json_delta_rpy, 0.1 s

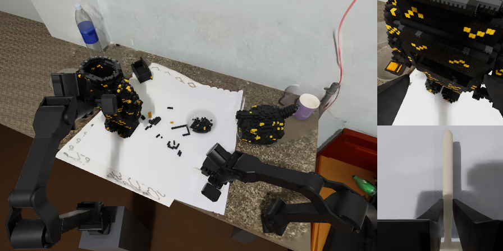R 161 -104 46, 19 31 -93, 85 -52 0, 8. L 355 316 290, 77 1 -64, 1 -100 -1, 86. Camera -133 -1 861, 56 -1 -83, -1 -100 1

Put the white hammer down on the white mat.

{"right": {"rotation": {"roll": 0.1, "pitch": -0.1, "yaw": 0.4}, "grip": 0.01}}
